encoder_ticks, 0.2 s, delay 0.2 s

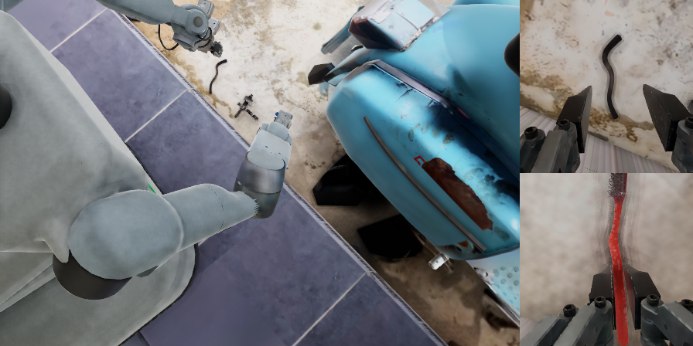R joints -21 85 -88 28 102 -19 4, 433 -72 29, 17 15 -97, 41 -91 -7, 11. L joints 24 -51 54 -69 -125 6 -48, 444 273 155, 20 11 -97, 51 -86 0, 43. Camera 149 -343 1415, 13 16 -98, 78 -63 0
1809,3018,1045,2362,3204,1833,2098,11,2325,1467,2665,1262,629,2115,1507,43

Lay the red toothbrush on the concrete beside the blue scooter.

1789,3045,1038,2297,3197,1832,2067,0,2325,1467,2665,1262,629,2115,1507,44
